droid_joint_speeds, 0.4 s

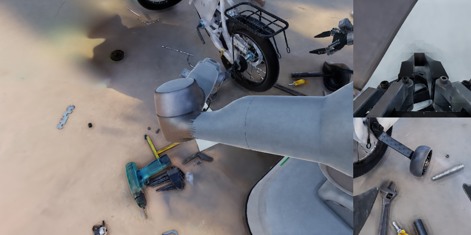R joints -115 52 58 95 30 0 -38, 288 -451 218, 73 31 -61, 38 -92 -2, 101. L joints 6 -70 76 -67 -143 3 -52, 454 90 38, 13 4 -99, 35 -94 0, 13. Camera 109 472 956, 35 -29 -89, -65 -76 0

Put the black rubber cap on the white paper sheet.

[0.00, 0.00, 0.00, 0.00, 0.00, 0.00, 0.00, 0.00, 0.03, -0.03, 0.01, 0.07, 0.02, 0.02, 0.05, 0.77]
